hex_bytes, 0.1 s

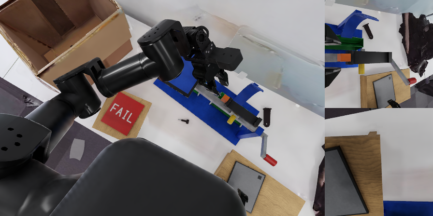R 269 870 -185, 28 87 41, 54 -50 68, 107. L 188 652 199, 55 71 -44, -62 0 -78, 35. Camera 966, 0 98 20, 100 0 0

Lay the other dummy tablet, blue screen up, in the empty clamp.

7E27F38058008008000007F57F97F78067F5802A9C
